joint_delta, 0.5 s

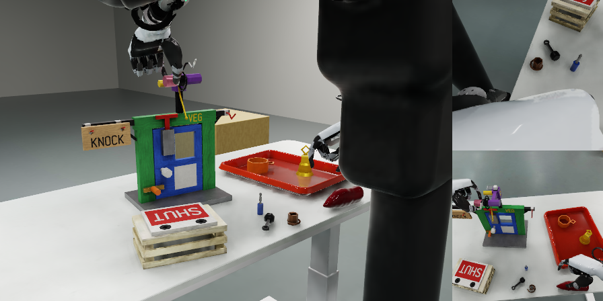R joints 52 -53 -25 113 -84 -32 -10, 236 -122 104, -20 74 -65, 96 28 1, 55, tips -28 96 193, -34 176 214, -42 112 160, -63 117 152, -84 123 145. L joints -65 49 -31 -103 65 -21 41, 454 158 312, -2 -51 -86, 99 -10 4, 36, tips 22 116 189, 23 187 198, 32 129 148, 54 134 141, 75 138 136. Camera -334 658 391, 74 -62 -25, -64 -77 0

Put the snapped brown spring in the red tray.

R403720578378433510384486t500503500i499494501 L490598494530319537452507t500500500i500499500
